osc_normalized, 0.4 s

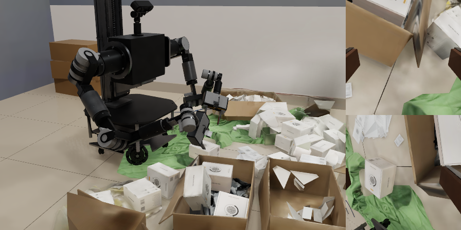R 617 -182 291, 4 65 -76, 4 -76 -64, 74. L 549 25 318, 18 -72 -67, -82 -49 30, 74. Base. Camera 1221 -1484 947, -49 80 -34, 85 52 0

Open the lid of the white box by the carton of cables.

[0.000, 0.000, 0.000, 0.000, 0.000, 0.000, -1.00, 0.000, 0.000, 0.000, 0.000, 0.000, 0.000, -1.00, 0.126, -0.010, -0.033]
